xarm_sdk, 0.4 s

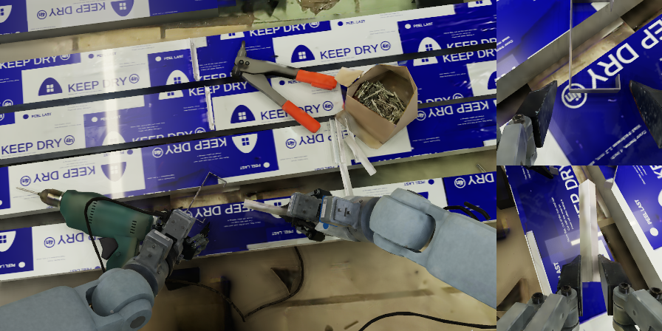R 313 -36 151, 10 58 -81, 99 -8 7, 15. L 289 141 92, 59 -24 -77, -38 -93 -1, 62. Camera 136 12 1331, 21 3 -98, 12 -99 0
right.set_servo_cartesian([313.1, -35.8, 151.2, 175.3, -35.8, 87.9])
right.set_gripper_position(128)
left.set_servo_cartesian([289.3, 140.8, 92.3, -179.6, -39.8, -22.5])
left.set_gripper_position(519)

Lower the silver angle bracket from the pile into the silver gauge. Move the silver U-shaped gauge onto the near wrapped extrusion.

right.set_servo_cartesian([313.0, -35.7, 151.1, 175.3, -35.7, 87.9])
right.set_gripper_position(0)
left.set_servo_cartesian([291.1, 140.5, 93.1, -179.7, -39.8, -22.3])
left.set_gripper_position(440)
